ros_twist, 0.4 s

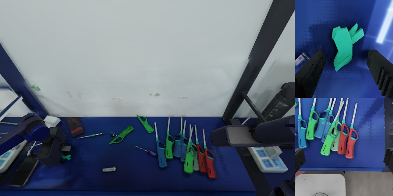R 544 -259 275, 44 -1 -90, 0 -100 0, 82. L 612 420 18, 0 0 -100, -98 -17 0, 41. Base. Camera 295 0 693, 74 1 -67, 0 -100 -1

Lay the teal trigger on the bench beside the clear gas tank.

right_twist: {linear: {x: 0.000, y: 0.000, z: 0.000}, angular: {x: 0.00, y: 0.00, z: 0.00}}
right_gripper: {position: 0.082}
left_twist: {linear: {x: 0.000, y: 0.002, z: -0.010}, angular: {x: 0.01, y: 0.00, z: 0.00}}
left_gripper: {position: 0.042}
cmd_vel: {linear: {x: 0.000, y: 0.000}, angular: {z: 0.000}}
